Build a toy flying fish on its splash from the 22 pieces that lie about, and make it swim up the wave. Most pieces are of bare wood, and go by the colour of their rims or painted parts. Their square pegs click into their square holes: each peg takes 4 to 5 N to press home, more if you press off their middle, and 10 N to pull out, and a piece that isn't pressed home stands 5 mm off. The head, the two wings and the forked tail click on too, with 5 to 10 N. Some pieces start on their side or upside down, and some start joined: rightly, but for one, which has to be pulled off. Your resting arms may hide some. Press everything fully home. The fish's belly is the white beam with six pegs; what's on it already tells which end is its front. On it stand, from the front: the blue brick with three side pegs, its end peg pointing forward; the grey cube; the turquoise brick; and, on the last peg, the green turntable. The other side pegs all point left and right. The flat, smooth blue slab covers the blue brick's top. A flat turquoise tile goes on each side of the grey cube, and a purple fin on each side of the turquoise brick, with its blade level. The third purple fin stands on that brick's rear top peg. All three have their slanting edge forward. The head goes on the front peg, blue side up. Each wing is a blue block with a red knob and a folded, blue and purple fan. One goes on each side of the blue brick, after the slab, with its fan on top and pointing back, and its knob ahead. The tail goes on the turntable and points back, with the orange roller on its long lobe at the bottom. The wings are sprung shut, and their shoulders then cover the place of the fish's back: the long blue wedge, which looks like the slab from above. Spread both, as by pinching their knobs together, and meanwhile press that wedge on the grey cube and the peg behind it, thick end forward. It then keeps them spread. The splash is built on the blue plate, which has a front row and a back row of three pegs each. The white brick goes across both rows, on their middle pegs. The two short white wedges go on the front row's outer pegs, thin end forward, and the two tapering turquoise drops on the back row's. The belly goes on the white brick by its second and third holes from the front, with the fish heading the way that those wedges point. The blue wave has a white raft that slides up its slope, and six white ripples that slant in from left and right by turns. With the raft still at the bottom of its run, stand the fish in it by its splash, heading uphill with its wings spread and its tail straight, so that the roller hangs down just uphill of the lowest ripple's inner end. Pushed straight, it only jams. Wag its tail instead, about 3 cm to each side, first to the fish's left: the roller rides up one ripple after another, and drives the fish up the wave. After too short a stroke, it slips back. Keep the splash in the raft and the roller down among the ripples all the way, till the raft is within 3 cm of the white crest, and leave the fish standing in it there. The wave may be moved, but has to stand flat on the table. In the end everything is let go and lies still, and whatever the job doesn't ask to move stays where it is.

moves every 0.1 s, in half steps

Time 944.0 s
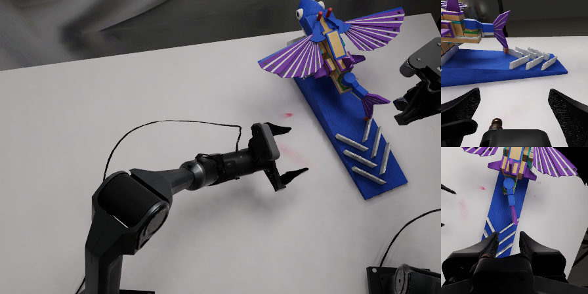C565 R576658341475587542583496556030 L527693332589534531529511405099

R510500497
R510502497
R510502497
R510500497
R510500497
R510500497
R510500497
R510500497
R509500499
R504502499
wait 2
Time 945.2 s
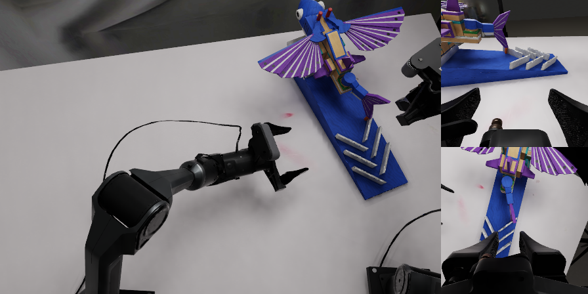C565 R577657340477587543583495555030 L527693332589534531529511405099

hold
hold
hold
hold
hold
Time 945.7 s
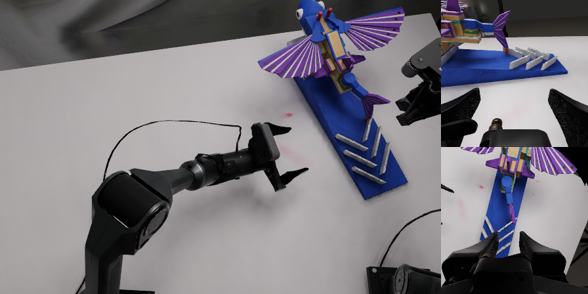C565 R577657340477588542583495555030 L527693332589534531529511405099

hold
hold
hold
hold
hold
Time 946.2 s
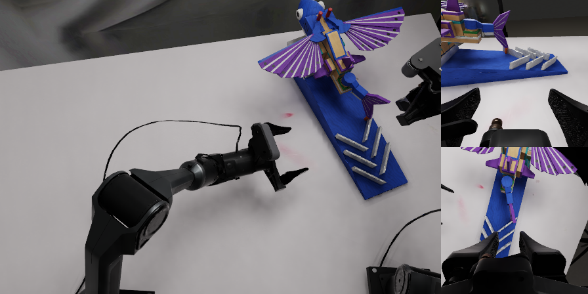C565 R577657340477588542583495555030 L527693332589534531529511405099

done
